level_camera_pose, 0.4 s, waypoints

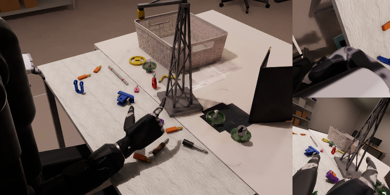R -4 560 758, 8 -11 99, 90 -43 -12, 93, tips 6 68 173, 6 176 173, -12 101 122, -23 102 121, -37 101 123. L -423 634 1003, 37 91 16, 90 -40 16, 53, tips 29 98 164, 31 172 168, 30 111 106, 50 114 101, 65 118 97. Camera 683, -1 58 82, 100 1 0
R499640439508489599590457488093t500500500i500500500m500500500r500500500l500500500 L394658501537591516590460516053t500500500i500500500m500500500r500500500l500500500

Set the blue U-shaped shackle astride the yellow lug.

L393668497515588545599488490049
